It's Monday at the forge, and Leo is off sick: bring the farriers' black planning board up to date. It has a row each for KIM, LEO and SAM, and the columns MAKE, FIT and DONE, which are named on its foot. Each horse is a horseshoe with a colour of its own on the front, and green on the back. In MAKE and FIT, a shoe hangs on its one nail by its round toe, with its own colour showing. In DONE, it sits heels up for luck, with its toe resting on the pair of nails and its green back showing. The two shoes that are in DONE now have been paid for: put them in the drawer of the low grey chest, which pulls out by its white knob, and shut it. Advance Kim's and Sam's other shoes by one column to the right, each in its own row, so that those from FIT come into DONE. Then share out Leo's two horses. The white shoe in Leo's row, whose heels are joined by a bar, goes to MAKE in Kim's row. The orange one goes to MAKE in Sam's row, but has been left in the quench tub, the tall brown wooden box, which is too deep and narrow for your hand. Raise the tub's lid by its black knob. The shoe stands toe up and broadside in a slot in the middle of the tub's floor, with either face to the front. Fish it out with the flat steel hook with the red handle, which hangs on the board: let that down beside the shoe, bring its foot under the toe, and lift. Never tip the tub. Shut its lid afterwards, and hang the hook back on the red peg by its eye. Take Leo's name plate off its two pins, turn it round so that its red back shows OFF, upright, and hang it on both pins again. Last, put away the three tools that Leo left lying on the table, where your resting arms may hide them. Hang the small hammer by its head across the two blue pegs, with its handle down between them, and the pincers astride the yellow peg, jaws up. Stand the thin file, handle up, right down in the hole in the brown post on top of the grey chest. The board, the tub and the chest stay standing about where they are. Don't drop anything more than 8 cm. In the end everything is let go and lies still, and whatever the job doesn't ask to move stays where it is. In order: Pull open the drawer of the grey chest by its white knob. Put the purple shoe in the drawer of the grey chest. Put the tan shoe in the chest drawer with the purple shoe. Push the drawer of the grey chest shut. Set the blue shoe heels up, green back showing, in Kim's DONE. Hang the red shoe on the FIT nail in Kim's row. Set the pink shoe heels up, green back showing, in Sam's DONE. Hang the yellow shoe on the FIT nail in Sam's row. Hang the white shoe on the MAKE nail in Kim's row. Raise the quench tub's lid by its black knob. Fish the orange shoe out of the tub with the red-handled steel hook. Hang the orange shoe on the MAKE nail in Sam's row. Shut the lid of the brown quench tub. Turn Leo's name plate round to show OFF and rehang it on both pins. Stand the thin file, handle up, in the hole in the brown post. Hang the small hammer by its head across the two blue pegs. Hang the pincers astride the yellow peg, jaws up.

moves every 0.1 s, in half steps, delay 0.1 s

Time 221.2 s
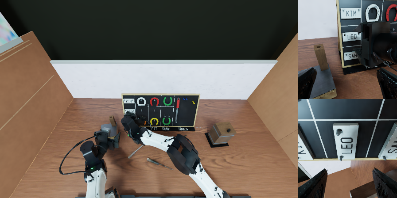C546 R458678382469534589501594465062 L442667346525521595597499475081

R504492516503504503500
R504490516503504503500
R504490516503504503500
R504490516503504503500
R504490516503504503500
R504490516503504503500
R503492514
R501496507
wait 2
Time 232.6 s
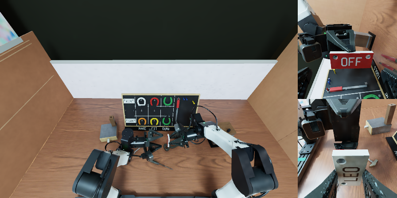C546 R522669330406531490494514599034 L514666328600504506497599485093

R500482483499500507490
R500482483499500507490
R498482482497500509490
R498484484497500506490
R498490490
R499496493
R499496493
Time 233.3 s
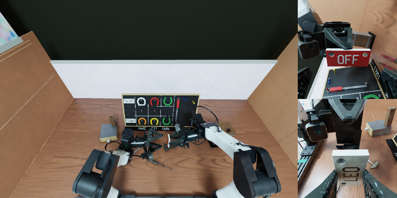C546 R522667329405529491494514599034 L514666328600504506497599485093

R500496492
R499498496 L514502503500502500500
R499500501500500500490 L530506504500504497500
L537508505
L535508507
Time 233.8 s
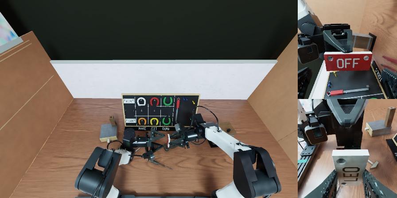C546 R522667329405529491494514599034 L517667328600503504498599487093

L528502508
L526498508
L514498508
L507498507
L501498507
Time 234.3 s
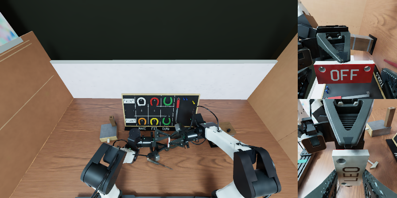C546 R522667329405529491495514599034 L522668329600503503497599486093

L501498504
hold
hold
hold
L500498500496500499460
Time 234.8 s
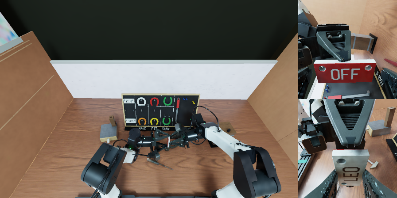C546 R522667329405529491495514599034 L523668329600503504498599486093

L500500500497500500460
L500502500497500500460
L500500500497500500460
L500502500497500500460
hold
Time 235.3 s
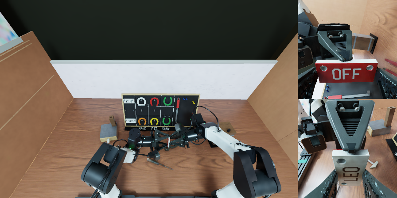C546 R522667329405530491495514599034 L523667330600503504498599486076

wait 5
R500500500500500500522
R500500500500500500522
R500500500500500500519
hold
hold
hold
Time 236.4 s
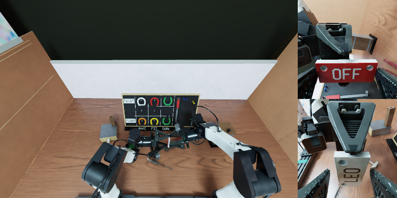C546 R522667329405529491495514599055 L523668330600503504498599483076

R516496501
R533490504
R547492512493504493500 L483498500
R551498522489508486500 L469498500
R538514524473514473496 L462498522486488500490
R526528522459518465500 L457500541472474500490
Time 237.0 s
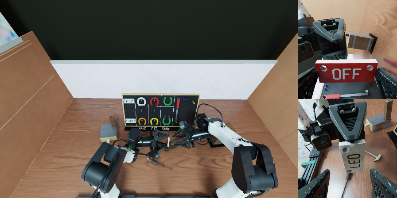C546 R529665330406531491500527596054 L521668331600503506498599483076

R519538518440526458493 L457500561455462498490
R521542518429536455495 L457498578446452495490
R523540520426544453493 L451498590442444491490
R526538522426550453495 L447494597442438488490
R527534527430554454493 L440488598443434484490
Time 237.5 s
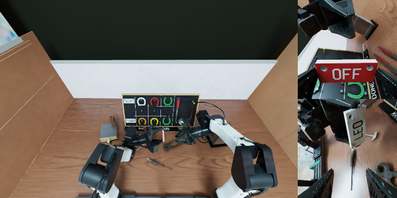C546 R533669333413549493525556579043 L515671342596508528506589454076

R527530527432558455495 L433486600445432479490
R526526528436562457494 L425488597446432475490
R527524529439566460500 L419490594449430472490
R529520531444568462500 L412490587452430469490
R530516529450570465500 L407488583456428468490
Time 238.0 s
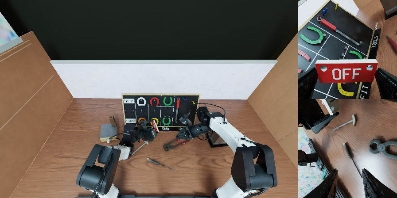C546 R537674338425566499561570536035 L504674359578517560537564433076

R526512528460562469500 L400484576459426465490
R524506524467556473500 L396482572463426464490
R521500521477544478500 L390482563469424461490
R517498520484536482500 L386482559470424459490
R513496515493524485500 L382484549474422458490
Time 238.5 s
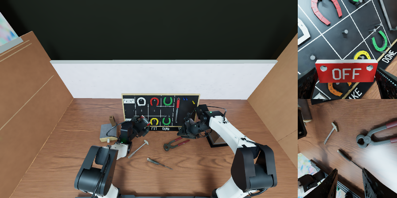C546 R541676342436577504577564495035 L487677371550528582574535443076

R509494511497514489500 L380478545480420458490
R506492508503508491500 L380476539485420458490
R504492507506504491500 L380476536490422459490
R504492504506502491500 L401482549497436466490
R504492504506500491500 L421488563500450475490
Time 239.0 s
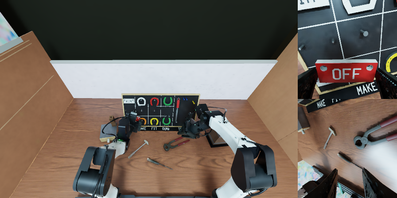C546 R542677343438579506577562486034 L469679378516535592598509480076

R504492504507500493500 L448502558501470484490
R504492504507500493500 L464512546500482492490
R503492503506500494500 L473506527501488496490
R503492503506500494500 L479494519503492497490
R503492503506500494500 L480488511506494497490
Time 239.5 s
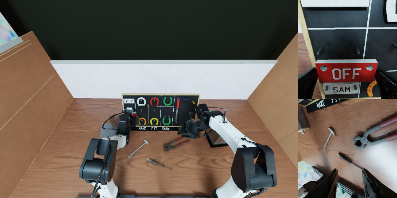C546 R542677343439579506578562486034 L463681386505536593600501495076

R504492501504500493500 L482488510504494499490
R503492503506500494500 L482492507503494497490
R503492503507500493500 L482492507
R503492503506500494500 L482492507
R504492501506500494500 L482494507
